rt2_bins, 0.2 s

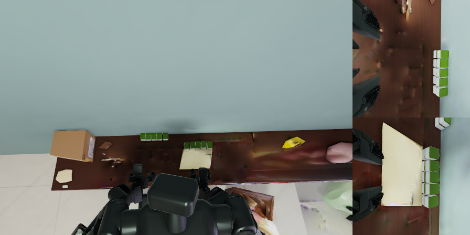R 254 -160 9, 65 -2 -76, -2 -100 1, 51. L 245 200 73, 52 -1 -85, -1 -100 0, 82. Camera 72 -7 1395, 38 -1 -93, -5 -100 -1

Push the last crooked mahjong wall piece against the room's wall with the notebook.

0 146 128 128 128 128 128 98 128 128 128 128 128 128 0
